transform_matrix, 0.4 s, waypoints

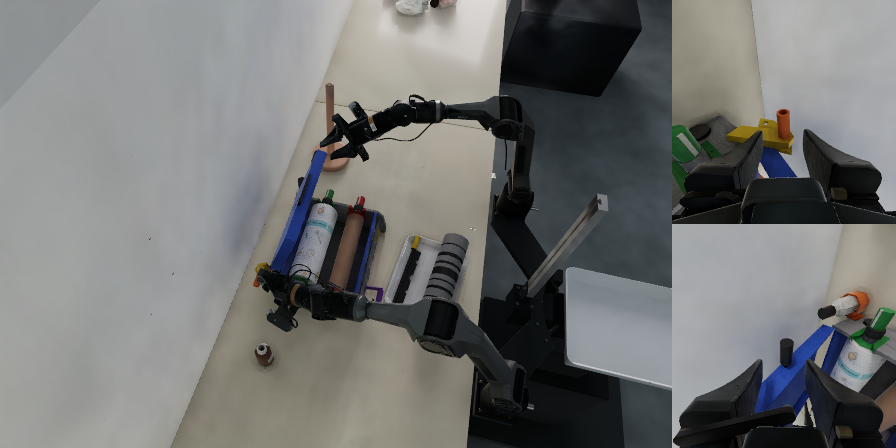R 545 -185 283, 80 30 -52, -55 0 -84, 43. L 609 190 163, 76 -31 -57, 60 1 80, 42. Camera 316 639 1234, 13 -52 -84, -97 -25 0
right matrix: 0.251 -0.547 0.799 0.545 -0.953 0.004 0.303 -0.185 -0.169 -0.837 -0.520 0.283; gripper: 0.043
left matrix: 0.243 0.604 0.759 0.609 0.951 0.007 -0.310 0.190 -0.192 0.797 -0.573 0.163; gripper: 0.042

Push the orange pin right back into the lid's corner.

right matrix: 0.256 -0.547 0.797 0.571 -0.952 -0.002 0.305 -0.175 -0.165 -0.837 -0.521 0.263; gripper: 0.044
left matrix: 0.248 0.602 0.759 0.636 0.950 0.003 -0.313 0.180 -0.190 0.799 -0.571 0.147
